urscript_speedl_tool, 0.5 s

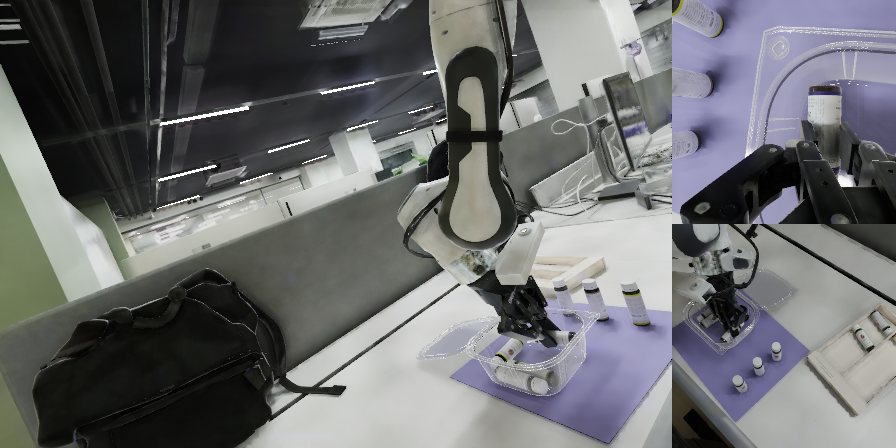R 263 351 567, 41 91 -7, -75 29 -60, 22. Camera 388, -2 6 100, 93 37 0

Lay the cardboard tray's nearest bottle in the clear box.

speedl(in_tool([-0.002, 0.001, 0.005, 0.00, 0.00, 0.00]), a=5)
rq_move(255)
